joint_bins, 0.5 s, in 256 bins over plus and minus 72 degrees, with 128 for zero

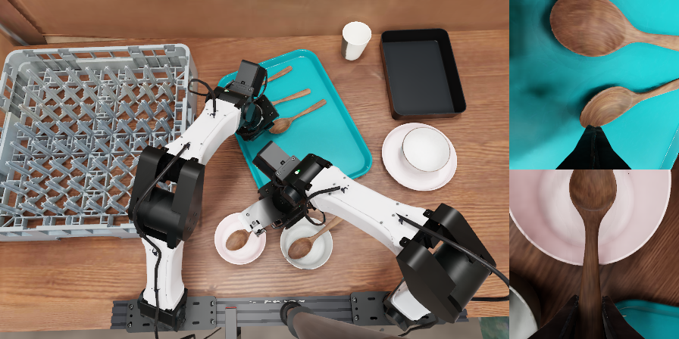R joints 44 99 65 -48 -16 -80, 208 20 69, -8 31 -95, 81 57 12, 14. L joints -23 124 93 -37 14 -55, 445 19 55, 24 -37 -90, 44 -78 44, 0. Camera 24 36 891, 34 2 -94, -2 -100 -3

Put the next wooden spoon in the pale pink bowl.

129 128 128 128 129 128 0 128 128 128 128 128 128 0
